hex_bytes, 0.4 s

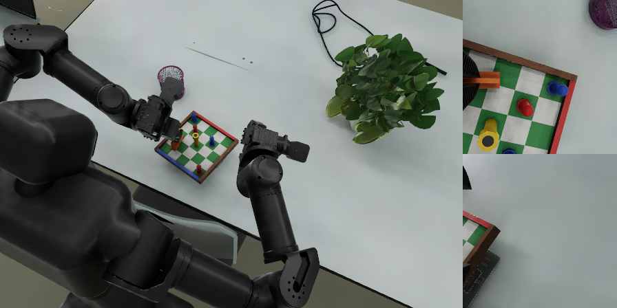R 49 1073 681, -18 83 53, -27 48 -84, 70. L -169 1111 723, 14 94 32, 92 0 -39, 5. Camera 1236, 0 86 51, 100 0 0

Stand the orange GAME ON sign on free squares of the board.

8008008008008008004337CF80C887801802802FFF
